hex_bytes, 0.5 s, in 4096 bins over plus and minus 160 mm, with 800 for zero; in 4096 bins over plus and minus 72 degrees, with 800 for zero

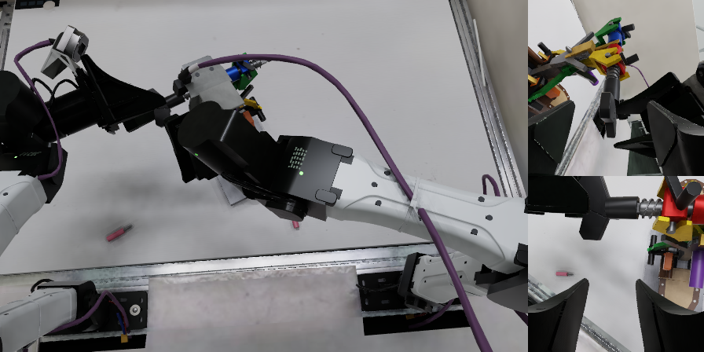R -117 558 253, -59 50 63, 79 23 56, 50. L -172 540 312, 89 1 45, 18 -92 -34, 79. Camera 804, -1 94 33, 100 1 0

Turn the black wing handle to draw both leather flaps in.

80080080080080080067181781D8047F4805823B42
